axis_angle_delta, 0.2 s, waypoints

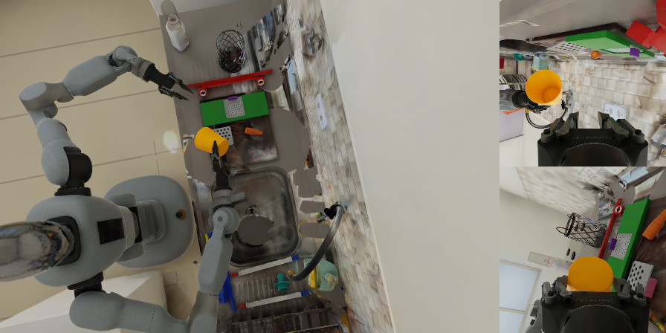R 476 233 165, 8 95 -29, 30 -30 -91, 72. L 394 455 150, 75 -67 1, 67 74 -8, 32. Camera 537 16 1456, 3 9 -100, 98 -19 1

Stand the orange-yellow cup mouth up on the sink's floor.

right position: -0.5 1.4 1.0; rotation: 0.31 0.90 -0.29 3.6; gripper: 3.1
left position: 0.9 -3.5 -0.2; rotation: 0.13 0.59 -0.79 5.6; gripper: 3.0
